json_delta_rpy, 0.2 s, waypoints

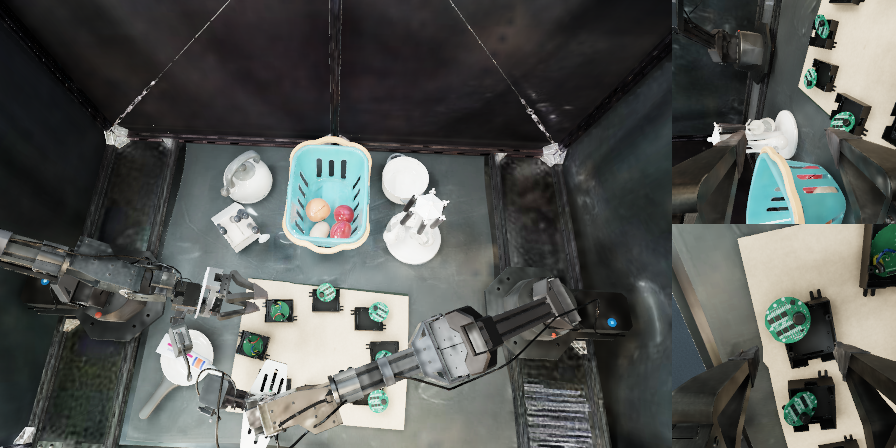R -206 111 83, 3 22 -98, 98 -21 -2, 54. L -30 123 197, -9 -94 -34, -23 35 -91, 57. Camera -149 -20 959, 34 1 -94, 4 -100 1

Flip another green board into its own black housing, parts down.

{"right": {"position": {"x": -2.3, "y": 5.2, "z": -28.6}, "rotation": {"roll": -0.3, "pitch": -0.2, "yaw": 0.0}}, "left": {"position": {"x": 0.4, "y": -0.5, "z": 0.7}, "rotation": {"roll": -0.2, "pitch": -0.1, "yaw": 0.0}, "grip": 0.92}}
